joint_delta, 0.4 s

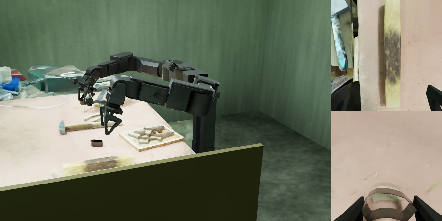R joints -91 59 90 -100 -90 -21 64, 624 -292 69, 43 15 -89, 34 -94 0, 56. L joints 108 -60 -93 79 93 17 -84, 638 422 183, 34 -2 -94, -5 -100 0, 89. Torso joints 12. Base. Camera 876 1687 714, -34 -88 -34, -93 36 0

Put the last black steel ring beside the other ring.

R497500498498499500501459 L500500500500500500500501 B500500500
